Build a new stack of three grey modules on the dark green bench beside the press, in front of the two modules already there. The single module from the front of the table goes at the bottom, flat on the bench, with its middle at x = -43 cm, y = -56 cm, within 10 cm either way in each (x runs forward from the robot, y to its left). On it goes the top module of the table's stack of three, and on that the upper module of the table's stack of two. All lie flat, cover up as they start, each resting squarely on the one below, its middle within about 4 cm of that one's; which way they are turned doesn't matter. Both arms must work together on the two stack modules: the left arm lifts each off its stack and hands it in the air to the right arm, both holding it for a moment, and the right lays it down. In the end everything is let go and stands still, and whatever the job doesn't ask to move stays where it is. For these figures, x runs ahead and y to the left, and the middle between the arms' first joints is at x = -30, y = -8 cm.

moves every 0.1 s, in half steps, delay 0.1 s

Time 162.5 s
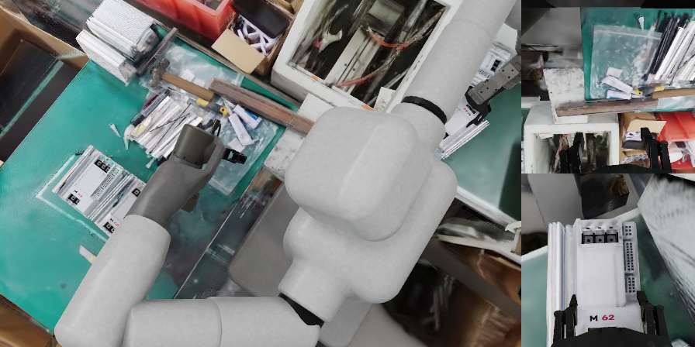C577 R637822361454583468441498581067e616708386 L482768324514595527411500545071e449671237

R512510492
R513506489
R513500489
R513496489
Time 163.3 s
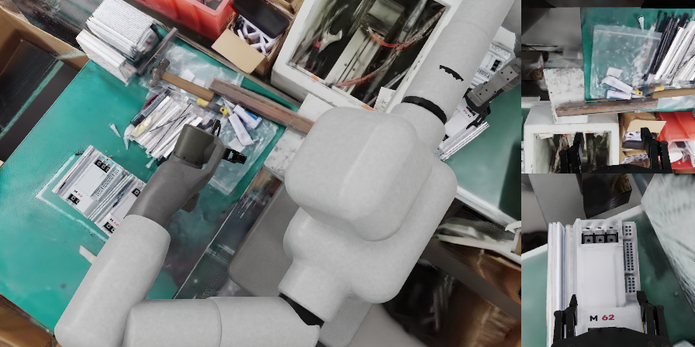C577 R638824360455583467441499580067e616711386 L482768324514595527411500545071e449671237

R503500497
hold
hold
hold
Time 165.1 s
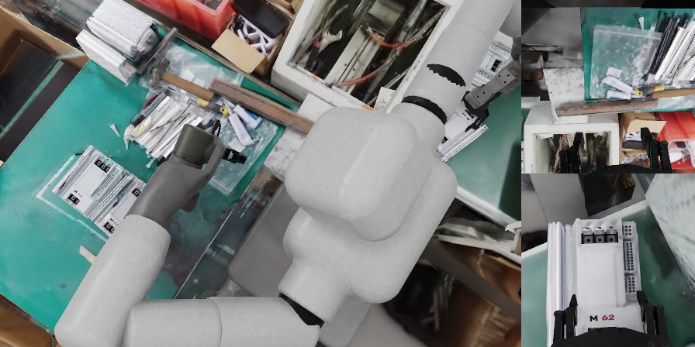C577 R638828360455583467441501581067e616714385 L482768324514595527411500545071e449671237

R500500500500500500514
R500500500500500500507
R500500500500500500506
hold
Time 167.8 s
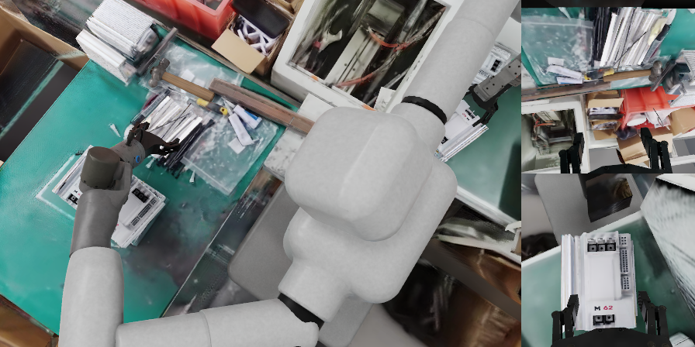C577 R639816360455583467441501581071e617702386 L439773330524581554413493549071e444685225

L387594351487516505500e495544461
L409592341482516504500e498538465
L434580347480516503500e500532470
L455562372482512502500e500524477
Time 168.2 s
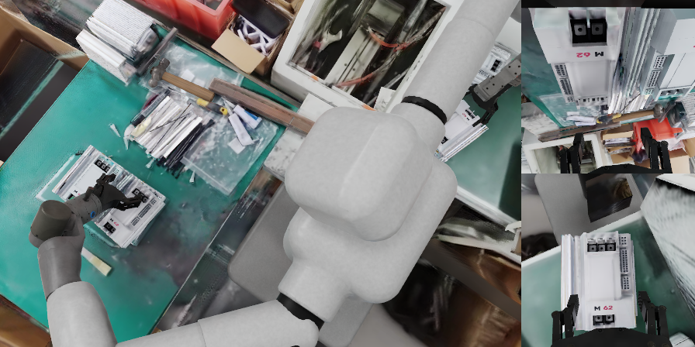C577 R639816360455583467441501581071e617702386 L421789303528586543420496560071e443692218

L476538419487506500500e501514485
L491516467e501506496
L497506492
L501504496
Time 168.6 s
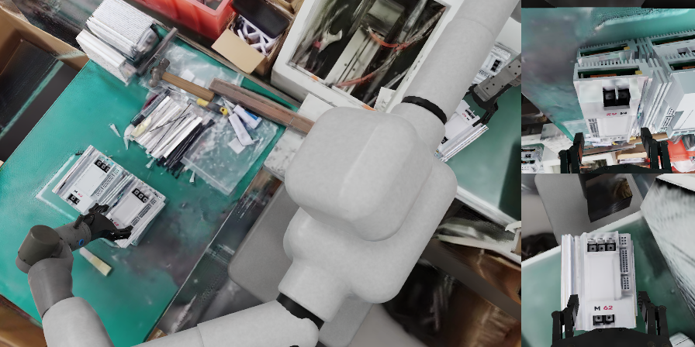C577 R639816360455583467441501581071e617702386 L417795289529589535423500564071e443695215

L501504497
L501504497
L501504497
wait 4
L499502498
L499506498
L499506498
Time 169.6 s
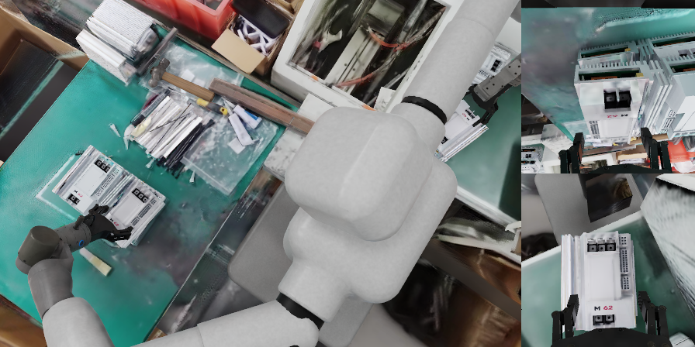C577 R639816360455583467441501581071e617702386 L417795289529589535423500564071e443695215

L497508499502502499500e500524487
L497508499e500526487
L498506501
L498504501
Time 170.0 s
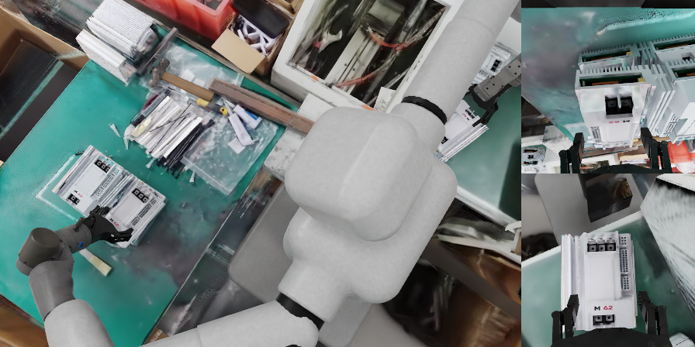C577 R639816360455583467441501581071e617702386 L417797288530589535424500565071e443698214

L498506501
L499506503
L499508503
L499506503
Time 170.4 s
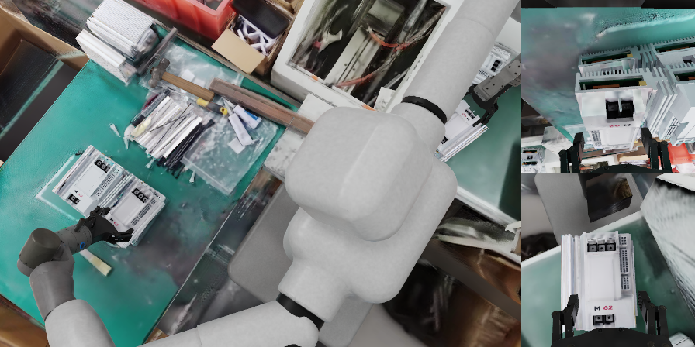C577 R638816360455583467441501581071e617702386 L416799288530589535424500565071e443699215

L498504501
L498506501
L499508503
L499508503
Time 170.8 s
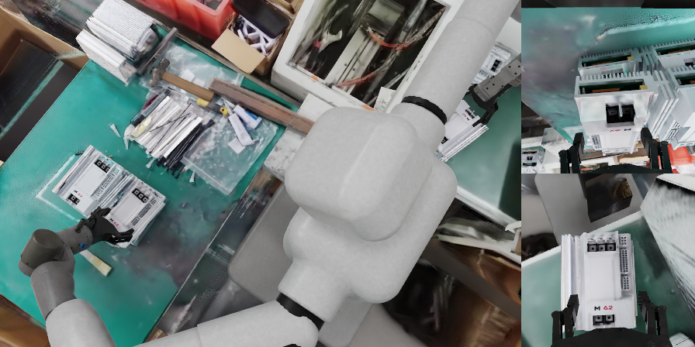C577 R639816360455583467441501581071e617702386 L416800288530589535424500565071e443700215

L499504503
L498504501
L499506503
L499508503
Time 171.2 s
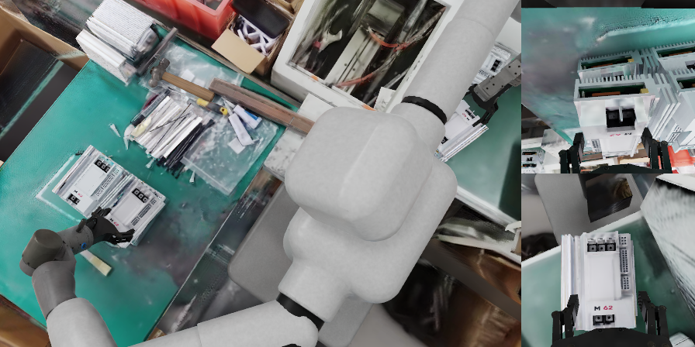C577 R639816360455583467441501581071e617702386 L416801288530589535424500565071e443701216

L501508502
L498504501
L498504501
L498506501
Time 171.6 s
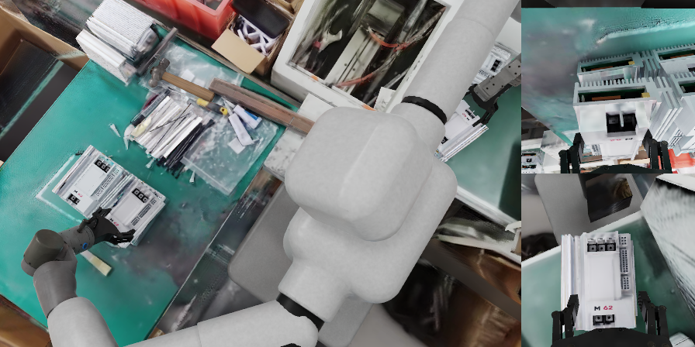C577 R638816360455583467441501581071e617702386 L416803288530589535424500565071e442701216

L501508502
L501508502
L499506503
hold
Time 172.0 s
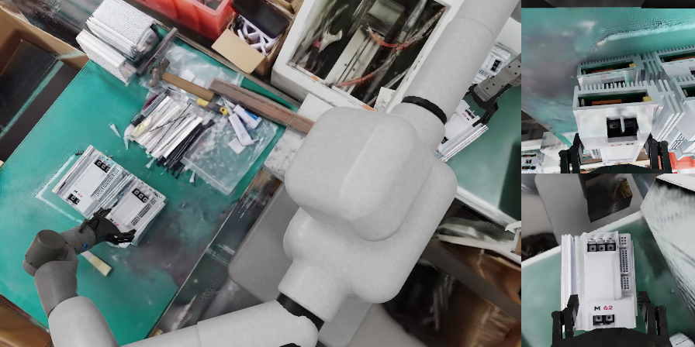C577 R638816360455583467441501581071e617702386 L416804288530589535424500565071e442702216

hold
hold
hold
L500500500501500502460
L500500500501500502460
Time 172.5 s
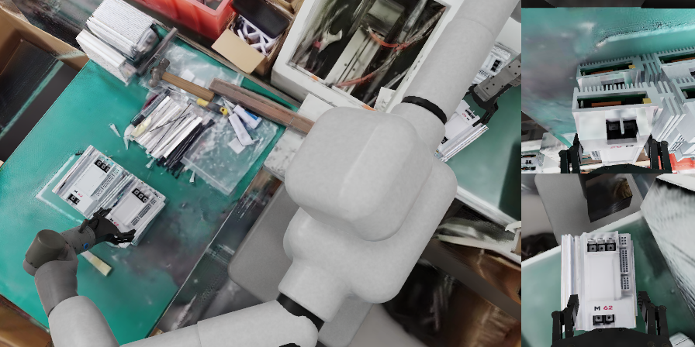C577 R638816360455583467441501581071e617702386 L416804288530589535424500565069e442702217

L502498499500500500460
L500498500500500500460
L500500500500500500460
L504494499
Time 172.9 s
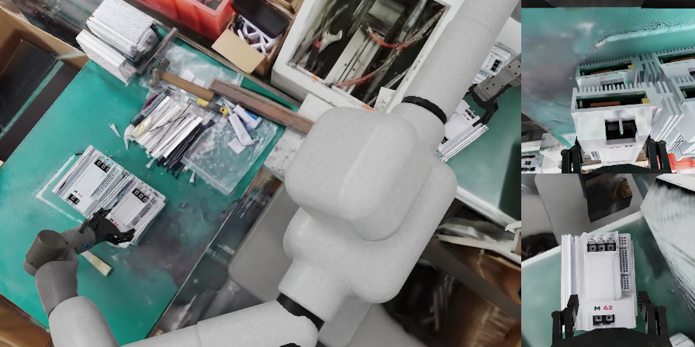C577 R638816360455583467441501581071e617702386 L416804288529589535424499565067e442702216

L505488496
L506474494
L508460493
L511448494
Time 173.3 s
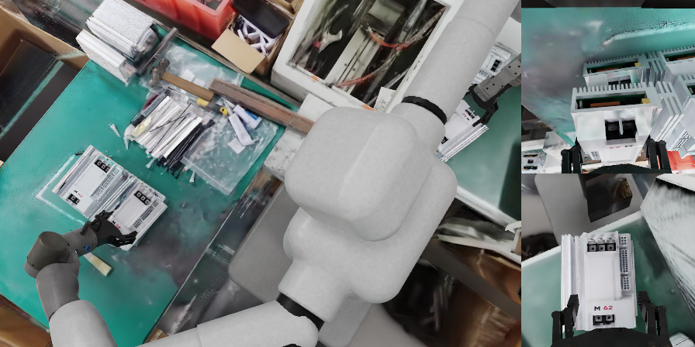C577 R638816360455583467441501581071e617702386 L418802286530589534424501565067e443700214

L513442494
L508452497
L503466501
L501482502
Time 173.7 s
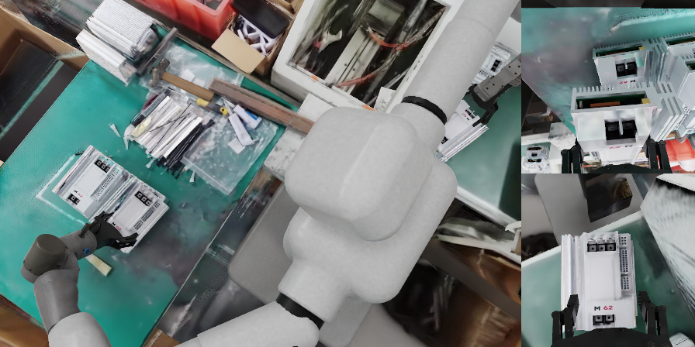C577 R638816360455583467441501581071e617702386 L421794284530589535424500565067e445696208

L497490503
L497494503
L497494503
L497494503
L495494504
L497496503
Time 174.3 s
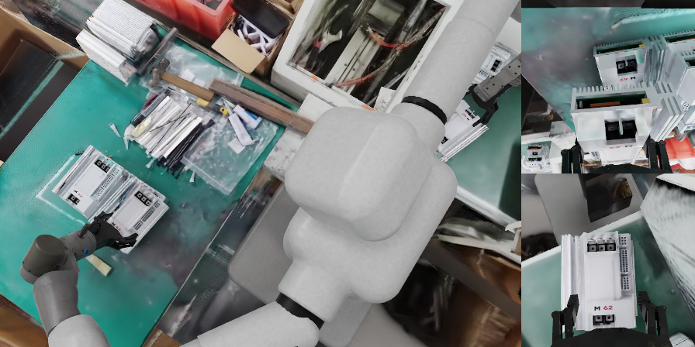C577 R638816360455583467441501581071e617702386 L421792284529589535424500565067e446696207

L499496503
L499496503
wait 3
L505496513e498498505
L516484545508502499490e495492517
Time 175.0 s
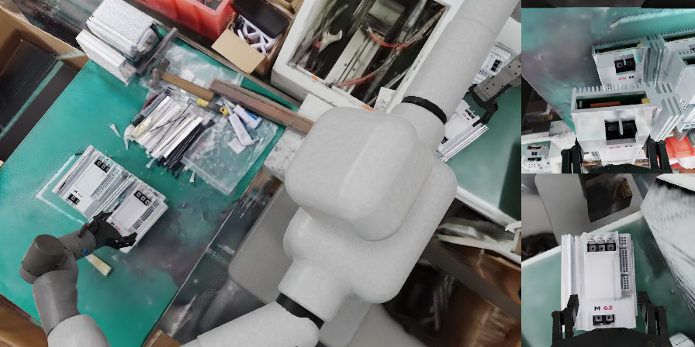C577 R638816360455583467441501581071e617702386 L421792285529589535424500564067e446695208

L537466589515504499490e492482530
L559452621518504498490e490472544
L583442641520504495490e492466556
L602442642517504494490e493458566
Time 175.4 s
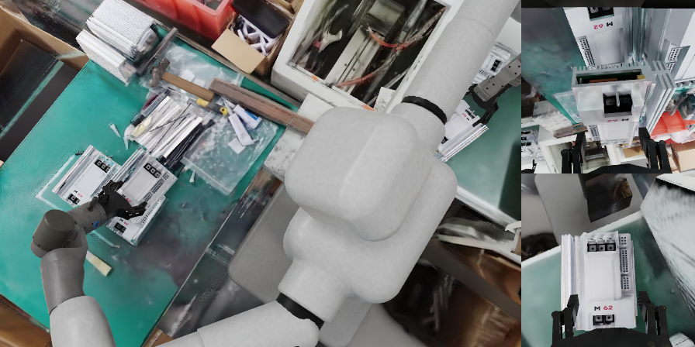C577 R638816360455583467441501581071e617702386 L429783306531583546424493564058e445691214

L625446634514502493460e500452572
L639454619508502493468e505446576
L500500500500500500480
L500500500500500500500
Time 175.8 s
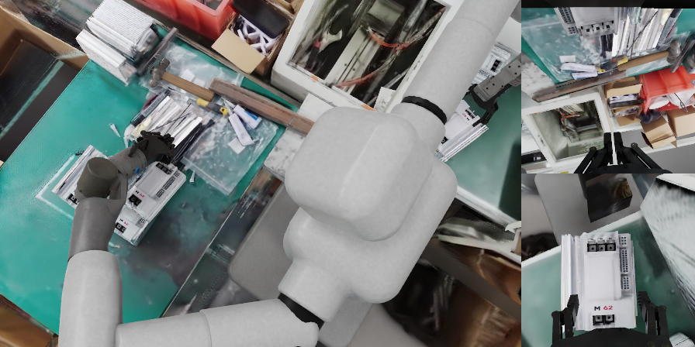C577 R638816360455583467441501581071e617702386 L450771330537576554426489566000e444683227

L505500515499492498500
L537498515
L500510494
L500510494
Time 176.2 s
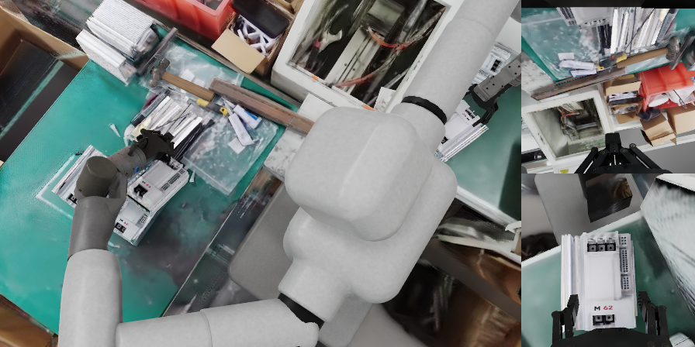C577 R638816360455583467441501581071e617702386 L451770333535575556423489563000e444682227

L500510494
L501508496
L501506496
L501506497
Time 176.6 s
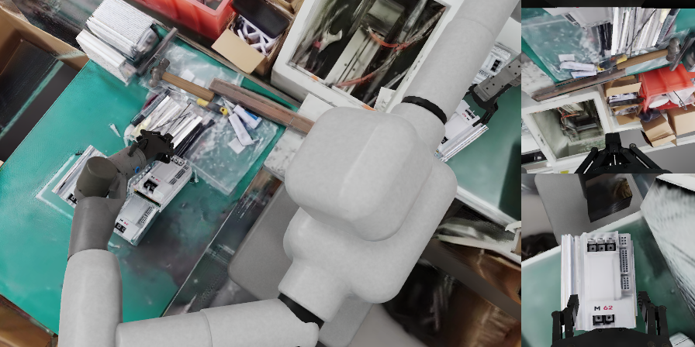C577 R638816360455583467441501581071e617702386 L451770332535575556423489563000e444682227

L502504499
hold
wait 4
L497506497496498501540
L496510495493498505540
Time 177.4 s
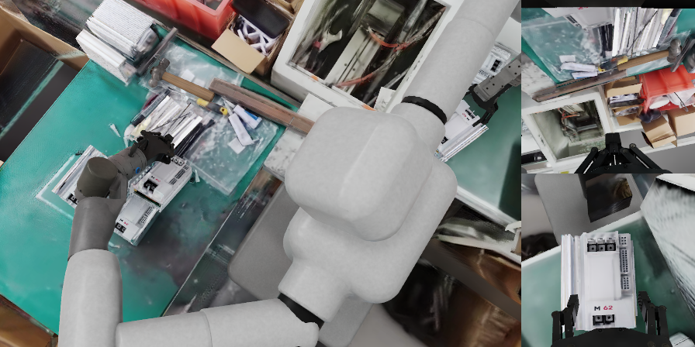C577 R638816360455583467441501581071e617702386 L450772332534576555423490563009e444682227

L495516491486496509540
L490520491482496510540e496514499
L492518490484496510530e493522498
L494518494486494507516
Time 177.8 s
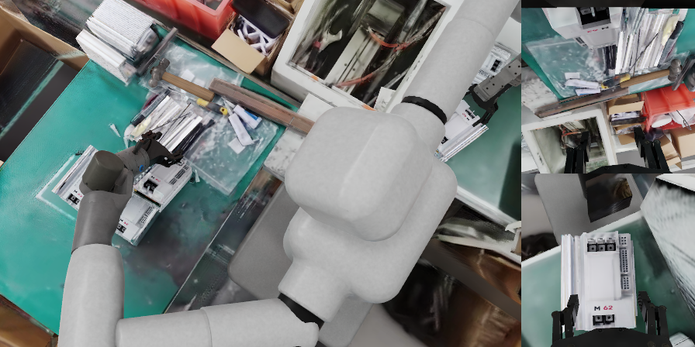C577 R638816360455583467441501581071e617702386 L449776329528584547422492562062e444682229

L493520492484496510500
L490522491482498510500
L490516491486498509500e496510512
L488516491486496509500e495514510
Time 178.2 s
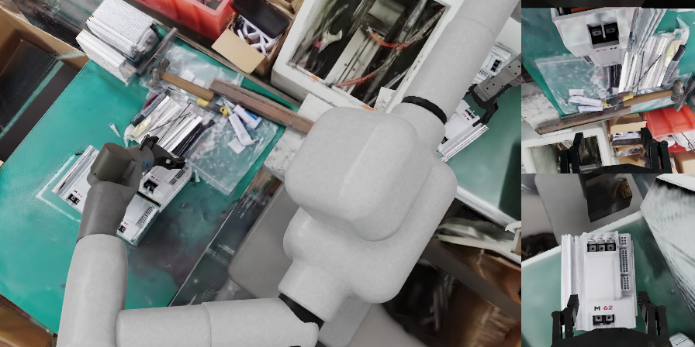C577 R638816360455583467441501581071e617702386 L447781327520591536421494560071e444683233

L493520492484494508500
L493522492482496510500
L492518494486496509500
L491518493486496509500
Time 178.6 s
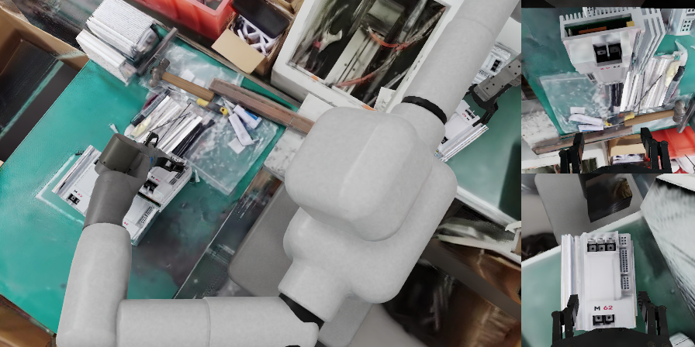C577 R638816360455583467441501581071e617702386 L446785325514595526419496558071e444684237

L488522489482496510500e498512524
L490524489482496508500e498516526
L496518495487496506500
L494516496488496508500
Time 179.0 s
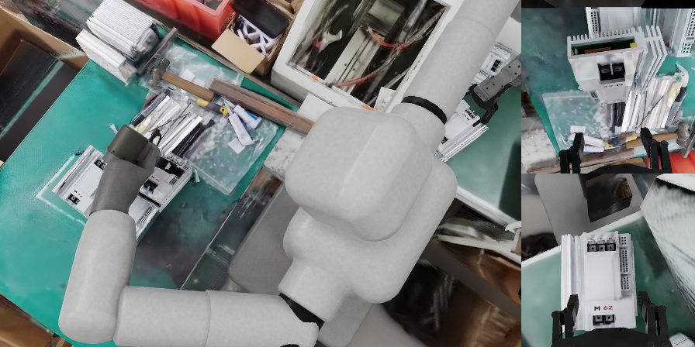C577 R638816360455583467441501581071e617702386 L444790322507599515417497556071e444685242

L492516494487496506500
L494516494487496506500
L494514494489496506500
L496512495491498505500e498514513
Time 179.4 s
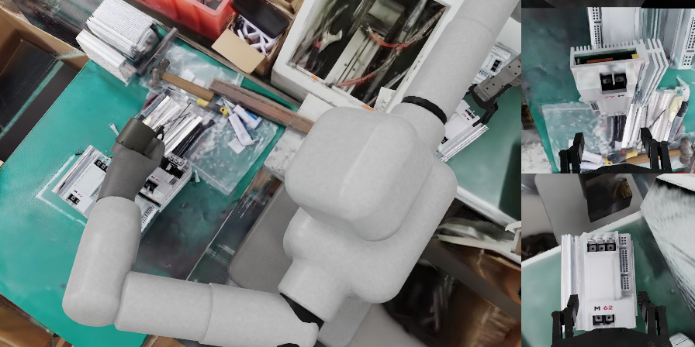C577 R638816360455583467441501581072e617702386 L443793321501600506416498555071e445686248

L494512494491498505500e498516511
L500508500
L498506501496498501500
L495506498494498502500
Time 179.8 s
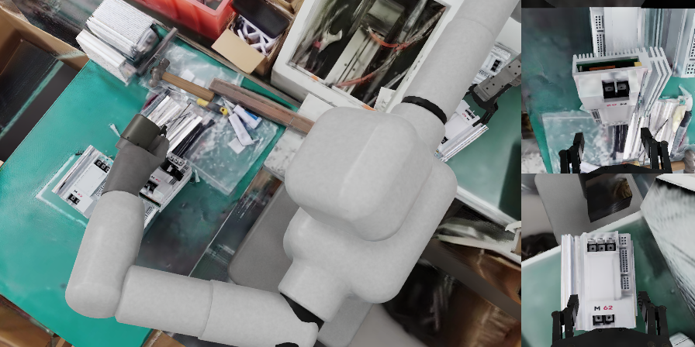C577 R638816360455583467441501581072e617702386 L442795319498600500416498554071e445688251

L495506498494498502500
L495506498495498504500
L495506498495498504500
L497508497495498504500
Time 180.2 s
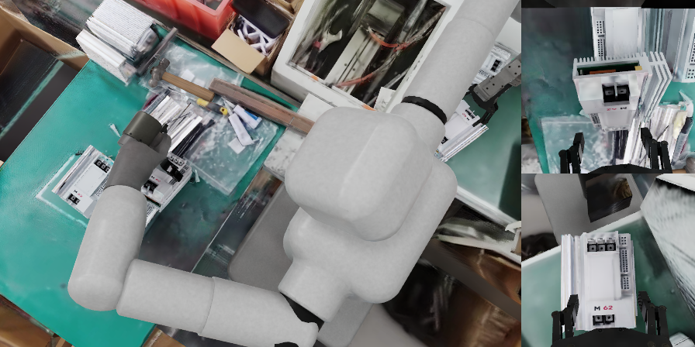C577 R638816360455583467441501581072e617702386 L442797319496600496415498553071e445688253

L497508497495498504500
L497506497494498502500
L495506498494498502500
L495506498
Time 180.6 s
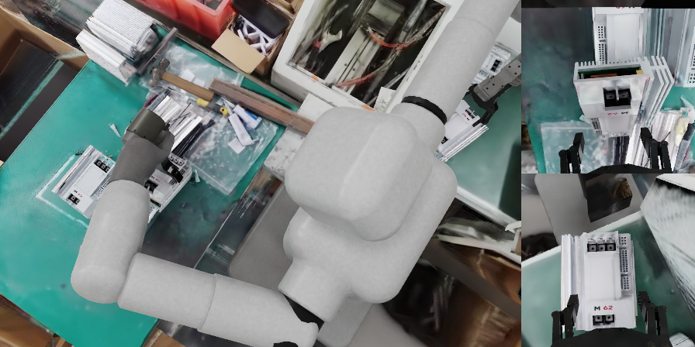C577 R638816360455583467441501581072e617702386 L441798318494600492415499552071e446688256

L497506497496498501500
L495506498495498504500
L495506498495498504500
L497506497
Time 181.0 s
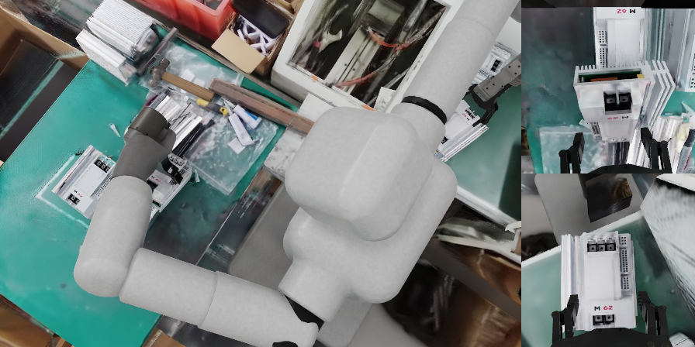C577 R638816360455583467441501581072e617702386 L441800317492599489414499551071e446689258

L497502499
hold
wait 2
L496500499501500504500
L492500496504500505500
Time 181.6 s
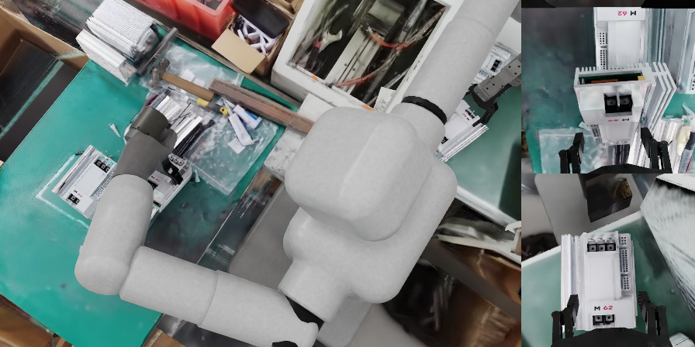C577 R638816360455583467441501581072e617702386 L440800317491599488414498551071e447689258

hold
L499502496
L499504498
L499506496
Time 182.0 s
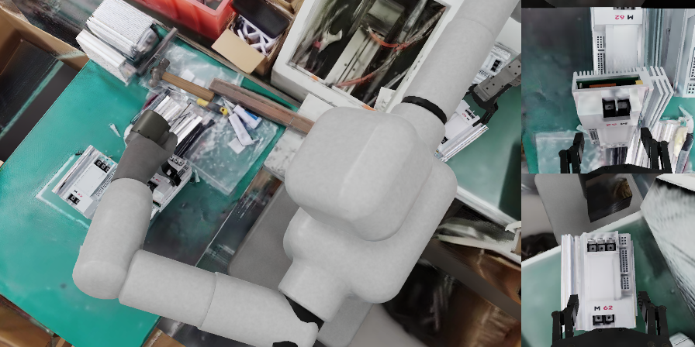C577 R638816360455583467441501581072e617702386 L439800316489599490414496551071e446690257

L497508497
L497508497
L496508495
L494508496
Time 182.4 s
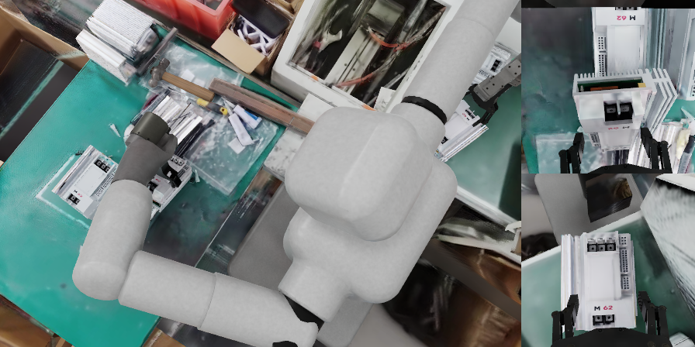C577 R638816360455583467441501581072e617702386 L439802315490599490414496551071e446690256

L494508496
L494508496
L494508496
L495508498
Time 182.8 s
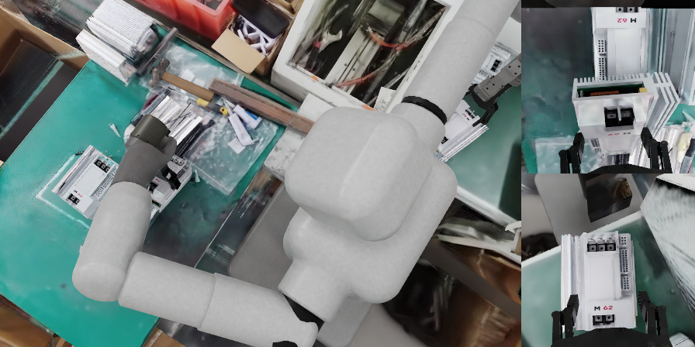C577 R638816360455583467441501581072e617702386 L439803314490599490414496551071e445691256

L495506498
L494506496
L492508496
L494508496
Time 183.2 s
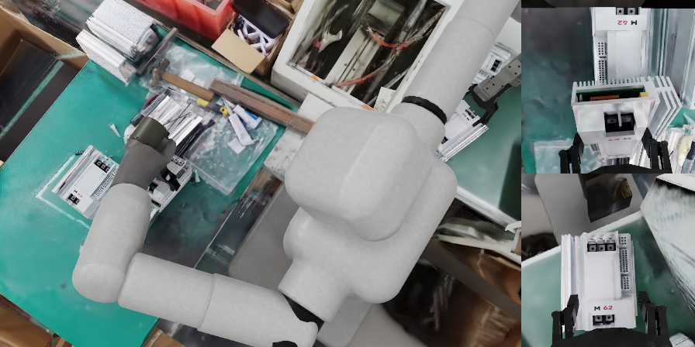C577 R638816360455583467441501581072e617702386 L438805314490599490414496551071e445692256

L494508496
L495504498
hold
hold
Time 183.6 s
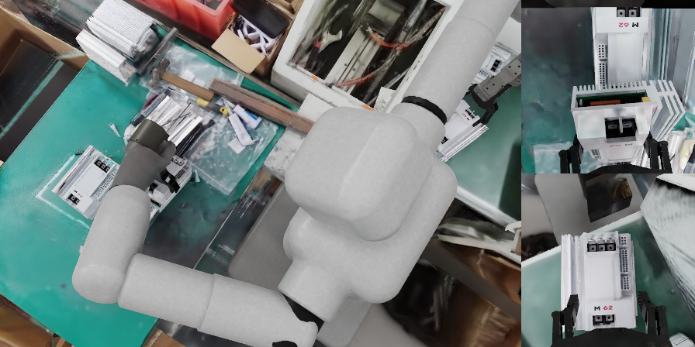C577 R638816360455583467441501581072e617702386 L438805313489599490414496551071e445692255

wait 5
L500500500501500502460
L500500500501500502460
L500500500500500500460
L500500500500500500460
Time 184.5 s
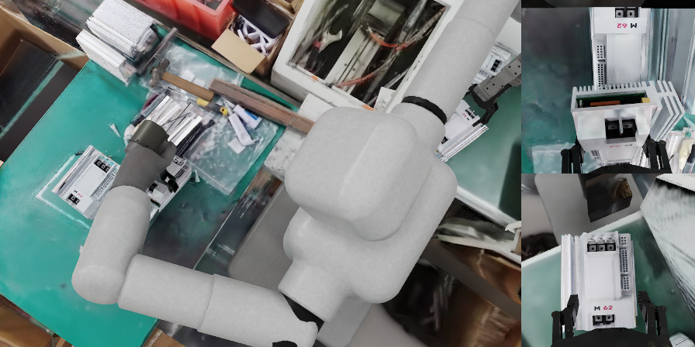C577 R638816360455583467441501581072e617702386 L438805313489599490414495551067e445692255

L500500500500500500460
L503490501
L503482503
L513460506
L517440513
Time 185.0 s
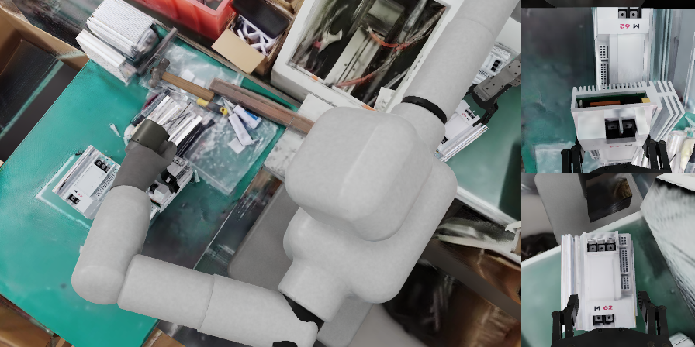C577 R638816360455583467441501581072e617702386 L439804312489599489414496551067e445691255

L519444517
L512456515
L507476508
L503486508
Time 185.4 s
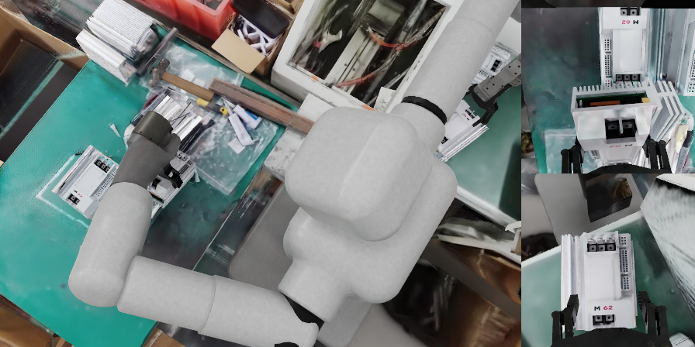C577 R638816360455583467441501581072e617702386 L442796314489599489414496551067e446687254

L499492504
L498492505
L500494506
L500494506
L499494504
L499496503
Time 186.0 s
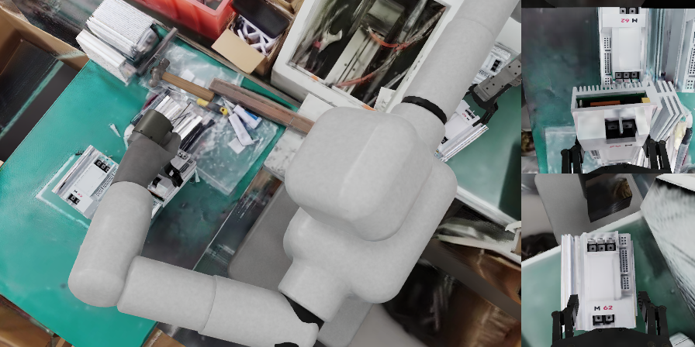C577 R638816360455583467441501581072e617702386 L442795314489599490414496551067e446686254

hold
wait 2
L512498504503500497490
L522494507507500495490
L526494508507500495490
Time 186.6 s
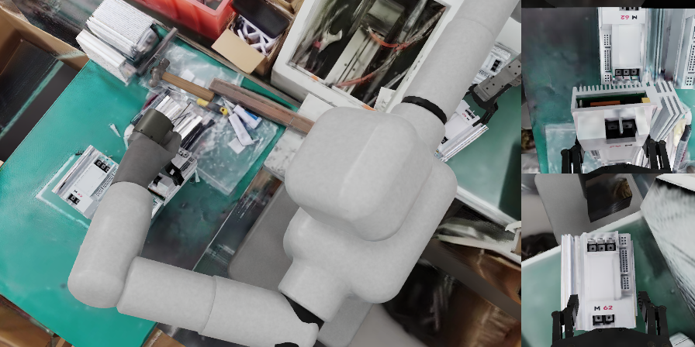C577 R638816360455583467441501581072e617702386 L443794315490599492414496551067e446685253

L528494507506500494490e502490495
L530496508506500494490e503486497
L523492507508502497490
L524492509507502495490
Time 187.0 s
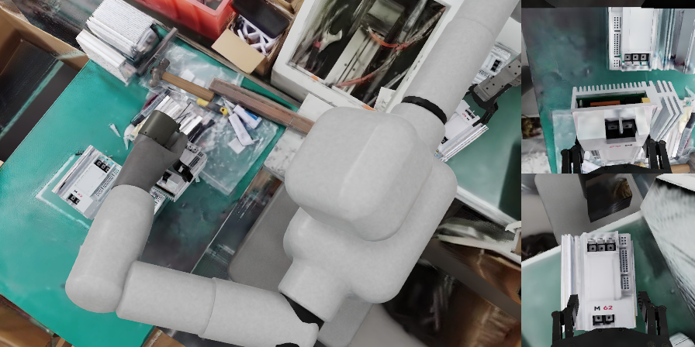C577 R638816360455583467441501581072e617702386 L449792317494600497414496551067e446684252

L524492509506500494490
L523494511507500495490
L526494508507502495490e506484498
L532496506506502494490e506480500
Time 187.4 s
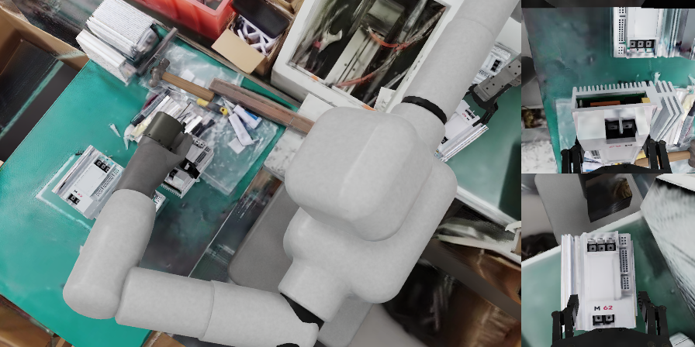C577 R638816360455583467441501581072e617702386 L455791319499600502414498551067e445684249

L523492507507502495490
L522494509507500495490
L527492510509500495490
L529494509509500495490e502490495
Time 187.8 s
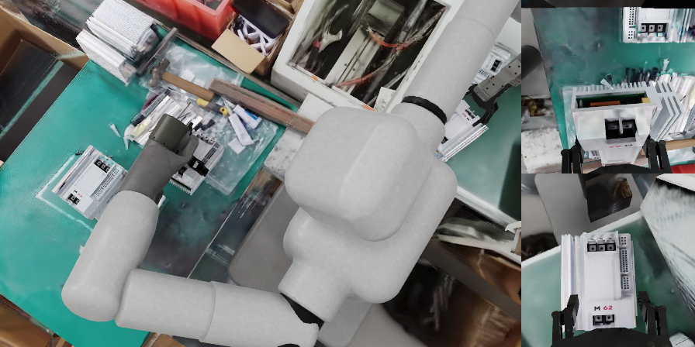C577 R638816360455583467441501581072e617702386 L460789321501600508414497551067e446682249

L525498506504500494490e505486502
L519494506505502496490
L522494507507502495490
L529492509507500495490
